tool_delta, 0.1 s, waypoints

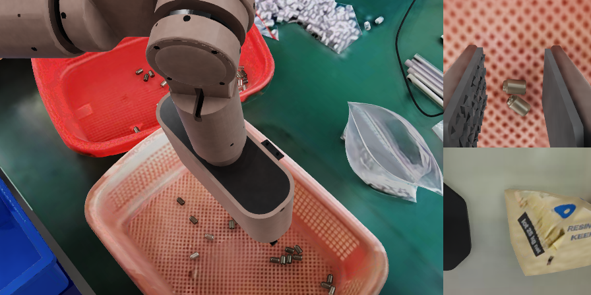R 263 477 -114, -1 100 -2, 62 -1 -78, 82. L 20 568 243, 12 99 10, 65 0 -76, 22. Camera 599, 0 87 50, 100 1 0

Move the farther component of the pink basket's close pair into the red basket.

R500500500500500500500 L499500508500501501499
